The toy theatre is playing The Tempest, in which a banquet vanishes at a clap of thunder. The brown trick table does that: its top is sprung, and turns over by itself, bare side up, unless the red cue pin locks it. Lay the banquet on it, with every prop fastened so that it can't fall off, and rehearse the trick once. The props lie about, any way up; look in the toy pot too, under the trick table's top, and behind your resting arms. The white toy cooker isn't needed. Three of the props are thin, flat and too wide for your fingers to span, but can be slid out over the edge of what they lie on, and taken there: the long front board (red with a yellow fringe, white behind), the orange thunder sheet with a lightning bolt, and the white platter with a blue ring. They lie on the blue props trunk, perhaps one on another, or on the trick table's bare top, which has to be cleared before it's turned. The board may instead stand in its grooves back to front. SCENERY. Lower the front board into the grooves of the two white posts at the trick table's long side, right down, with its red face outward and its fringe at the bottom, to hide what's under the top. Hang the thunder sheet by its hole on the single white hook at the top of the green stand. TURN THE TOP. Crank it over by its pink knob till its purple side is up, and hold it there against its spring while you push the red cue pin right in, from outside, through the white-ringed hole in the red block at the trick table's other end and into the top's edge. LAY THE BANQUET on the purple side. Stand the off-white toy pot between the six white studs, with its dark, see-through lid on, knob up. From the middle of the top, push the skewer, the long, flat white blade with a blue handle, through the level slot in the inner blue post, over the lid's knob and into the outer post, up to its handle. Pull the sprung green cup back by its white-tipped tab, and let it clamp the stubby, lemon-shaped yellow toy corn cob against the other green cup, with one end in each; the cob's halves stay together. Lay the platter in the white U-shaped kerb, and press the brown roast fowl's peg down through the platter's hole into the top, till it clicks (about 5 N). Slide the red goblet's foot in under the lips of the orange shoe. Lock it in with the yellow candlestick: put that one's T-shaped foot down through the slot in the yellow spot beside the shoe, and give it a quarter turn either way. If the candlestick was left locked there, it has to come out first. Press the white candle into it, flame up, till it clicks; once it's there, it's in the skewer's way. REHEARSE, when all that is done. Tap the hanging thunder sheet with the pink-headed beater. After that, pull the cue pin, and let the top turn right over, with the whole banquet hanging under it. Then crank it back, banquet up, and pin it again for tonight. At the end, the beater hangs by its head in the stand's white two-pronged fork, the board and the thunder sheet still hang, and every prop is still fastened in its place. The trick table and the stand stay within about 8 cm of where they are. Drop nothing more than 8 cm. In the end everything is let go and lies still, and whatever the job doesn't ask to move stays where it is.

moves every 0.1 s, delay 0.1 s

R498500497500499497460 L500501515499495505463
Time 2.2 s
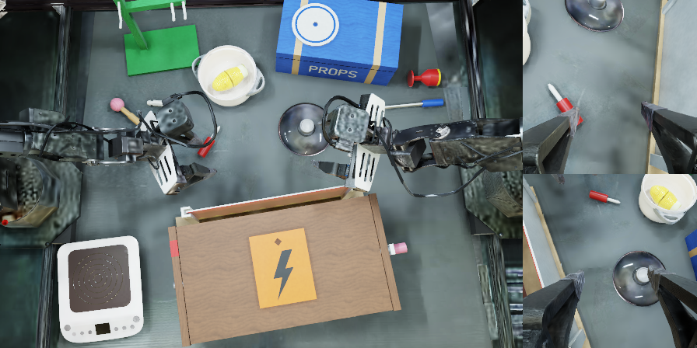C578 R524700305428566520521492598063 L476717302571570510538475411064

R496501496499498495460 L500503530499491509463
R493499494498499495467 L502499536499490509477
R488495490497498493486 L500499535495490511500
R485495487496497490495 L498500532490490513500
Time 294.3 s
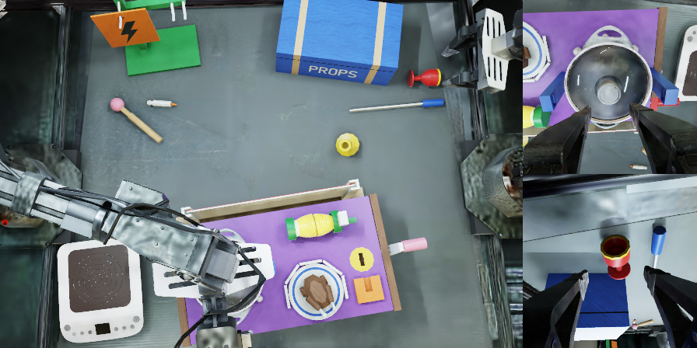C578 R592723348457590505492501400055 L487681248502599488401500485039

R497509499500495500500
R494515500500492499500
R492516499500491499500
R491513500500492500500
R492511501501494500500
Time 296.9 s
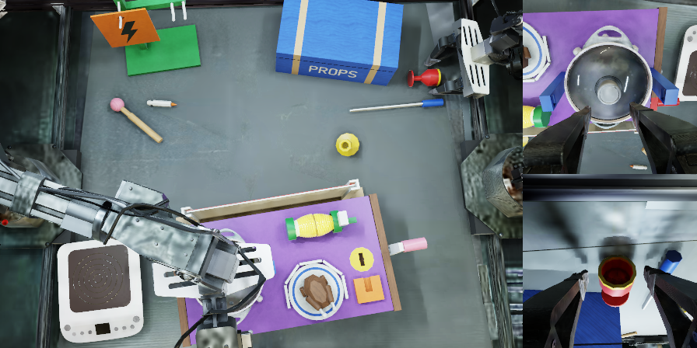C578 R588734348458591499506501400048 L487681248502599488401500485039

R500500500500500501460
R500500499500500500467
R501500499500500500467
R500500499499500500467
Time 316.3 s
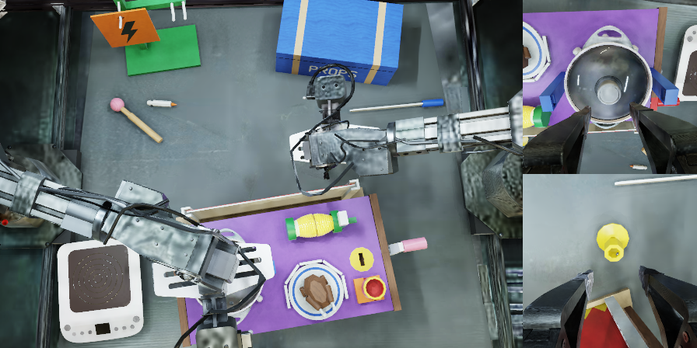C578 R539716307527592528596472499045 L487681248502599488401500485039

R505515509
R504513509
R504511507
R503509506
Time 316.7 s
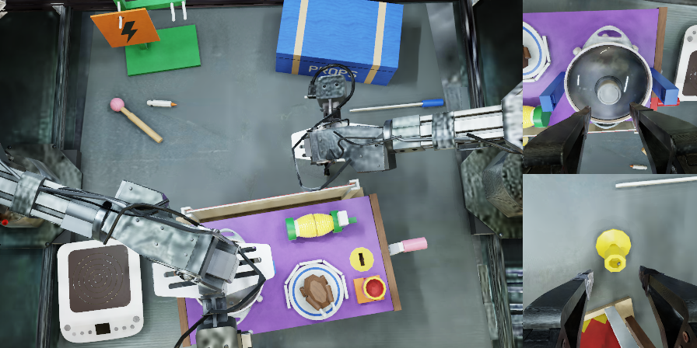C578 R541721309528592527596471499045 L487681248502599488401500485039

R502507505
R503507504
R503508504
R503507504
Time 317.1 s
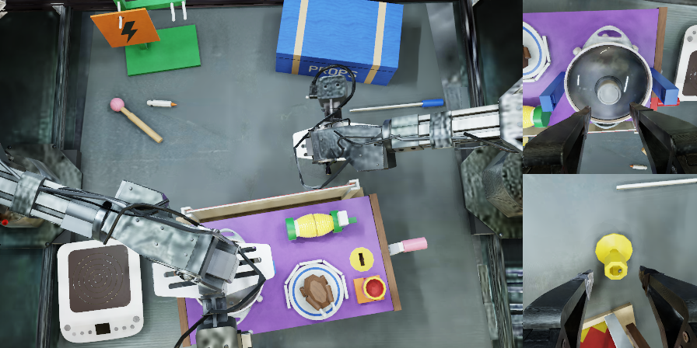C578 R541724310528592527596471499045 L487681248502599488401500485039

R502505504
R501502503
R501500503
R501500502
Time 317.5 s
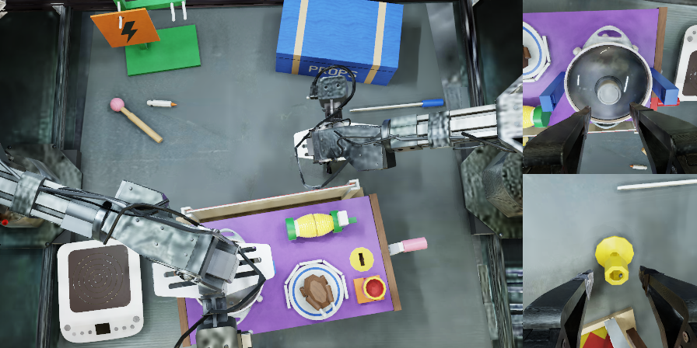C578 R542726310528592527596471500045 L487681248502599488401500485039

R501500502
R500500502
R500499502
hold
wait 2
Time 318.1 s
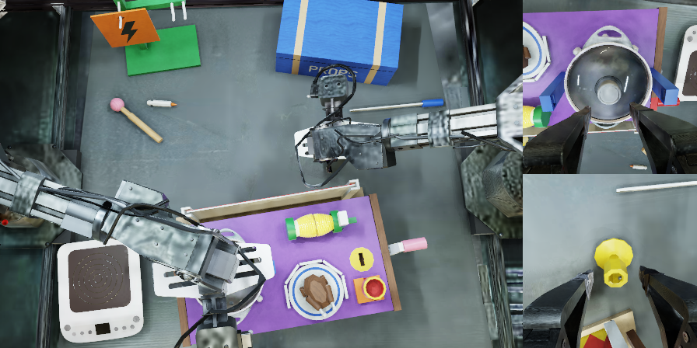C578 R542726311528592527596471499045 L487681248502599488401500485039

hold
R499499500499500500460
R499500500499500500460
R500500499500500500469
R499500499500500500478
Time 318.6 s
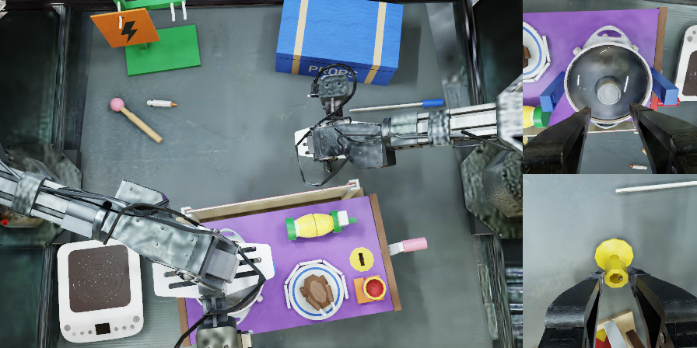C578 R542726311528592527596471499022 L487681248502599488401500485039

R499499499500500500478
R499500499500500500478
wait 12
R500485500
R501473500
R500456496499501501490
R499446493499502503490
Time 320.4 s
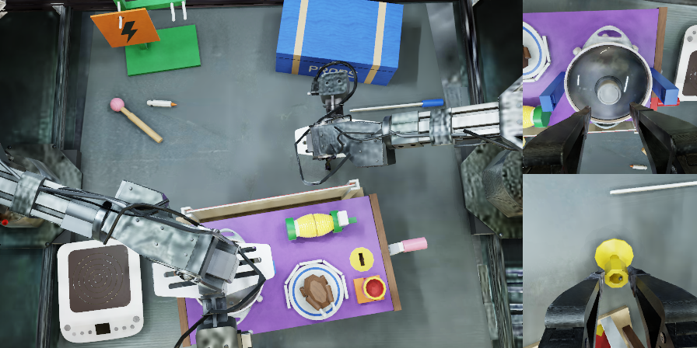C578 R543721311530592526595469498022 L487681248502599488401500485039

R499440488499503504490
R499438483498504505490
R499438477498506506490
R500440472498508507490
